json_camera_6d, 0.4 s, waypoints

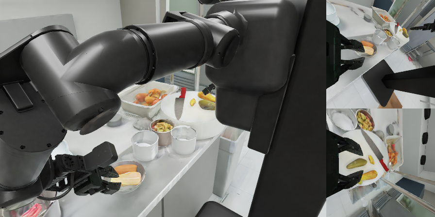R 228 -87 1125, -37 37 86, 76 -42 50, 60. L -148 230 703, 40 35 85, 39 77 -50, 21. Camera 685, -1 -87 -48
{"right": {"position": [0.228, -0.087, 1.125], "rotation": [-0.541, -0.832, 0.124, 0.757, -0.417, 0.503], "gripper": 0.060}, "left": {"position": [-0.148, 0.230, 0.703], "rotation": [0.829, -0.532, -0.172, 0.392, 0.773, -0.499], "gripper": 0.021}}

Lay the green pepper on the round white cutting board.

{"done": true}
